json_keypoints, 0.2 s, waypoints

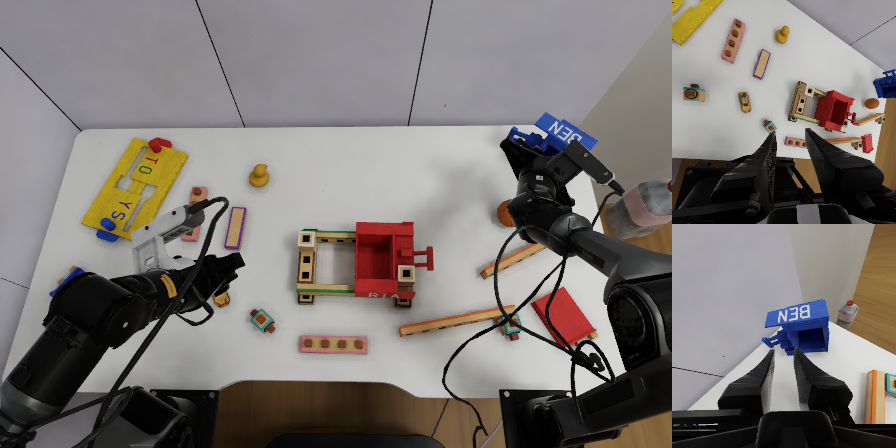R 446 -346 155, 77 -38 -51, -60 -71 -37, 27. L 194 208 242, 40 -23 -89, 32 -87 37, 38. Camera 12 8 854, 40 3 -92, 0 -100 -4
{"right": {"points": [352.9, -299.8, 216.0, 459.5, -329.3, 163.9, 431.7, -362.6, 146.8]}, "left": {"points": [145.6, 235.8, 348.2, 203.1, 183.0, 252.5, 184.4, 233.8, 231.0]}}

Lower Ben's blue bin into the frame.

{"right": {"points": [355.2, -317.2, 192.0, 456.0, -358.0, 136.0, 425.0, -392.3, 125.2]}, "left": {"points": [145.4, 235.0, 348.3, 203.5, 182.9, 252.6, 184.9, 233.6, 231.3]}}
